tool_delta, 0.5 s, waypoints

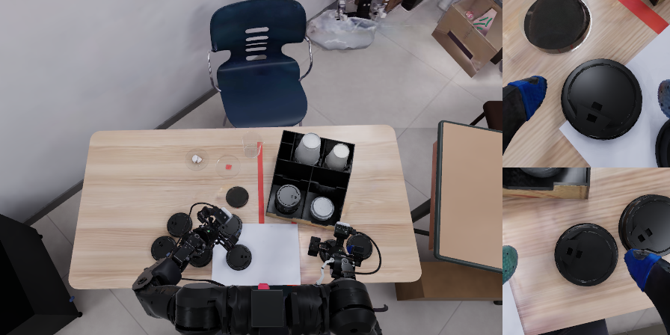R 269 1211 229, 10 87 48, 98 0 -21, 94. L -76 1243 312, 51 68 52, 71 1 -70, 93. Camera 1293, 0 92 38, 100 0 0

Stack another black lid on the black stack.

R499500500501499499501 L478504516499499500498
